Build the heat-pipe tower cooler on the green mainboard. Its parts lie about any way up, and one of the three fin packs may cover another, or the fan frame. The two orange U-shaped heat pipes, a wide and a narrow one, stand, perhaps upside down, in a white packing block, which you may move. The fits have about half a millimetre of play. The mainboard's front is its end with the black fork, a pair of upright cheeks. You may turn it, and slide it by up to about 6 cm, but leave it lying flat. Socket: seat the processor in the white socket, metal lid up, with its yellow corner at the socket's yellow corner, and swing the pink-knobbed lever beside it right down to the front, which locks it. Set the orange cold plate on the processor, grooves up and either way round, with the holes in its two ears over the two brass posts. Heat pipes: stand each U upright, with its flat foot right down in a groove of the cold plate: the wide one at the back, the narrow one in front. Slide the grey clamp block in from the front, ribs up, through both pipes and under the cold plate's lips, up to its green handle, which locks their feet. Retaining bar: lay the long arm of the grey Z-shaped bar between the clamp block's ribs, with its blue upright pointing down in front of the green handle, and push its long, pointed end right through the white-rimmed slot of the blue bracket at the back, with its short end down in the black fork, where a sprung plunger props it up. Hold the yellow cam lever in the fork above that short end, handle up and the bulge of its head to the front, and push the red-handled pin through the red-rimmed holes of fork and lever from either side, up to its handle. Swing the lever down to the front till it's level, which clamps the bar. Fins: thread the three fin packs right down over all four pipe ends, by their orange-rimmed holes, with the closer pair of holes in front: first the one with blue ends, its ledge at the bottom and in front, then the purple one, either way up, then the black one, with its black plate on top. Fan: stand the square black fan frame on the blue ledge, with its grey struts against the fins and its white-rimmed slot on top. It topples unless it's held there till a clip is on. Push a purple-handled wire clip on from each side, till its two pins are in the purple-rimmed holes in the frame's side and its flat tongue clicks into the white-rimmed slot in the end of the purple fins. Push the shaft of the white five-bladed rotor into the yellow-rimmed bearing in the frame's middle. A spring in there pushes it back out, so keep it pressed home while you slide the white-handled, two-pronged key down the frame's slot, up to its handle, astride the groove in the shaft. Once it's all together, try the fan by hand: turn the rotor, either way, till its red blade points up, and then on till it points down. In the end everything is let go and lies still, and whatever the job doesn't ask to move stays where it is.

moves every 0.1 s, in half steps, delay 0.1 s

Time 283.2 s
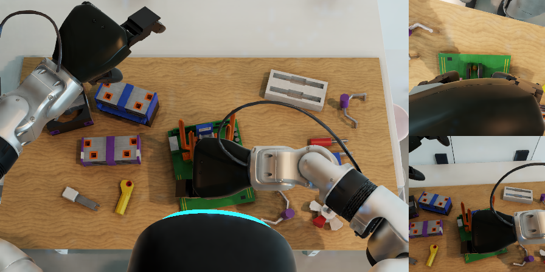C568 R501697311500600500402500478043e558655283 L475658349543582539564442550079e428636285

R502496506
R502498503
hold
hold
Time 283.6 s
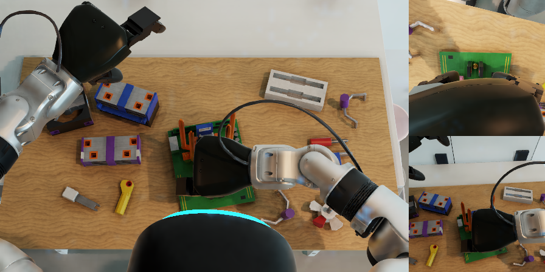C568 R502697312500600500402500478043e558655283 L475658349543582539564442550079e428636285

hold
hold
R503490500
R504480499500504500500
R518480483498520501500
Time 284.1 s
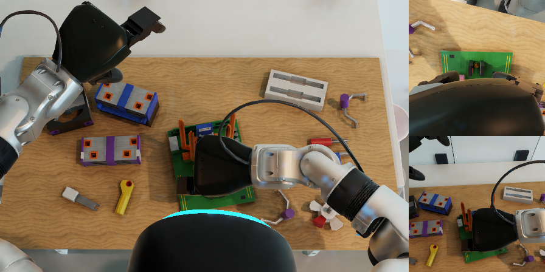C568 R502696312501600501402501479043e559655282 L475658349543582539564442550079e428636285

R527486473500534503500
R534492465500542503472
R532492469501544504472
R534496475502544503480
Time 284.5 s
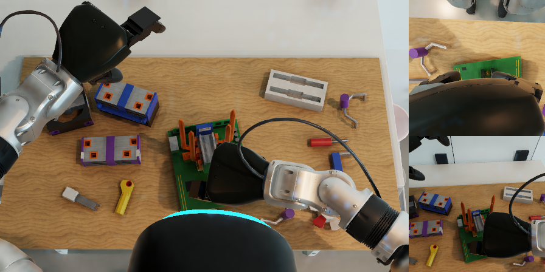C568 R509695306500600499400500503028e565657272 L475658349543582539564442550079e428636285

R536498481504544502491
R537498486504544502500
R538500490504546502500
R539502494503546500500
